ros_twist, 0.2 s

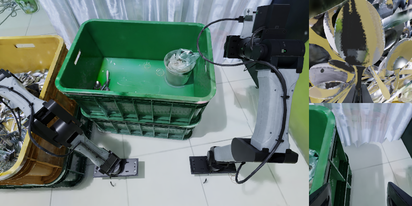R 330 -254 522, 78 -6 -62, -8 -100 0, 59. L 268 529 294, 32 2 -95, 89 33 31, 5. Camera -120 33 941, 48 0 -87, -3 -100 -2

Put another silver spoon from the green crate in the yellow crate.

right_twist: {linear: {x: 0.000, y: 0.000, z: 0.000}, angular: {x: 0.00, y: 0.00, z: 0.00}}
right_gripper: {position: 0.060}
left_twist: {linear: {x: -0.003, y: -0.001, z: 0.003}, angular: {x: 0.00, y: 0.00, z: 0.00}}
left_gripper: {position: 0.000}
